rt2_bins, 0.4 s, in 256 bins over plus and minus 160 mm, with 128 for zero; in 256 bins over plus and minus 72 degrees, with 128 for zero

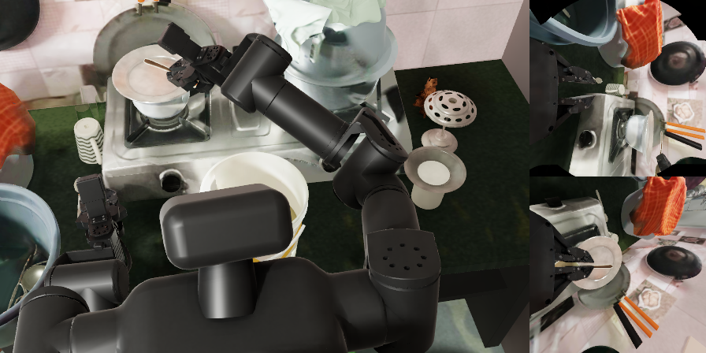R 720 42 313, 67 46 -58, 73 -56 40, 9. L 519 239 156, 89 15 -42, 17 -99 0, 31. Camera -350 14 1227, 63 -10 -77, -16 -99 0

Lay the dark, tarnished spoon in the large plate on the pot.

0 147 152 104 128 128 129 255 128 128 128 128 128 128 179
